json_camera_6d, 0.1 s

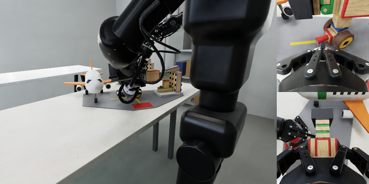R -29 -100 859, -48 87 11, -30 -28 91, 64. L -57 21 839, -15 26 95, 98 -6 18, 0. Camera 296, 0 -96 -29
{"right": {"position": [-0.029, -0.100, 0.859], "rotation": [-0.820, -0.409, -0.400, -0.304, -0.281, 0.910], "gripper": 0.064}, "left": {"position": [-0.057, 0.021, 0.839], "rotation": [-0.100, -0.963, 0.250, 0.983, -0.057, 0.176], "gripper": 0.000}}

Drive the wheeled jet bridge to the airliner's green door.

{"right": {"position": [-0.029, -0.099, 0.859], "rotation": [-0.820, -0.409, -0.400, -0.305, -0.280, 0.910], "gripper": 0.061}, "left": {"position": [-0.062, 0.019, 0.843], "rotation": [-0.101, -0.964, 0.248, 0.983, -0.058, 0.176], "gripper": 0.000}}
